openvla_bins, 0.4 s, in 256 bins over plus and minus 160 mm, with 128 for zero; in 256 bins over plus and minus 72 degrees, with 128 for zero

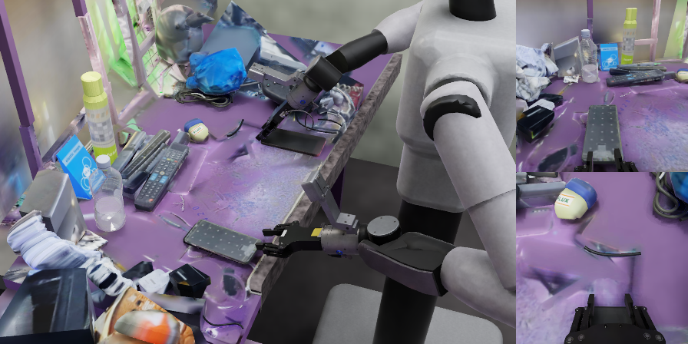R 15 -112 1606, -55 52 66, 33 -58 74, 44. L 16 140 1222, -85 6 52, 39 -57 72, 32. Camera 930, 0 -78 -62

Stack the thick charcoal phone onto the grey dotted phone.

159 135 119 128 128 128 161 128 128 128 128 128 128 117
